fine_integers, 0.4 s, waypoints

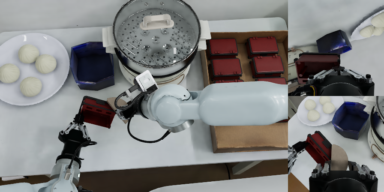R 444 56 181, 33 42 -84, 54 -82 -20, 45. L 450 187 164, 94 -13 -31, 23 93 30, 3. Camera 91 18 1094, 39 -3 -92, -8 -100 0
44375,5624,18145,-26395,-7139,-6361,4523,44959,18707,16403,4324,18351,1263,283

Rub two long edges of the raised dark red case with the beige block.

45456,10602,19871,-26364,-7219,-6287,0,44873,18667,16357,4334,18348,1230,0
